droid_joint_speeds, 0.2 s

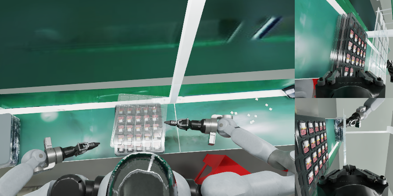R joints -19 21 -63 98 -60 35 44, 333 -86 202, 8 99 -10, 1 10 100, 2. L joints 157 -26 -70 -113 -109 35 29, 222 260 139, 37 -77 -52, 20 -48 86, 29. Camera 10 -12 1287, 39 2 -92, 4 -100 -1

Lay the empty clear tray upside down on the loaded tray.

[-0.10, 0.26, 0.03, -0.37, -0.26, 0.04, 0.31, 1.00, 0.07, 0.04, -0.02, 0.00, -0.01, -0.04, 0.03, 0.73]
